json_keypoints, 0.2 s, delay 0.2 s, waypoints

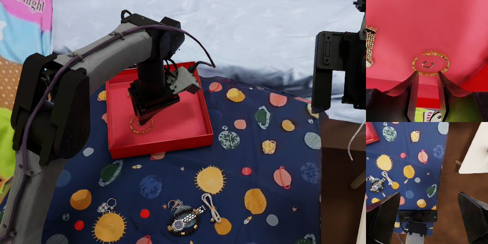R 274 -279 306, 49 0 -87, 0 -100 1, 87. L 405 83 34, -1 -1 -100, -86 -51 1, 28. Camera -47 -71 708, 55 7 -83, 12 -99 0
{"right": {"points": [215.3, -278.4, 410.5, 273.9, -225.5, 305.5, 274.2, -332.5, 306.3]}, "left": {"points": [405.9, 84.2, 153.8, 383.8, 71.2, 34.1, 425.4, 95.8, 33.5]}}

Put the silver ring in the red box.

{"right": {"points": [215.2, -278.4, 410.5, 273.8, -225.5, 305.5, 274.1, -332.5, 306.3]}, "left": {"points": [406.0, 85.9, 168.4, 382.8, 74.5, 48.7, 424.7, 99.0, 48.1]}}
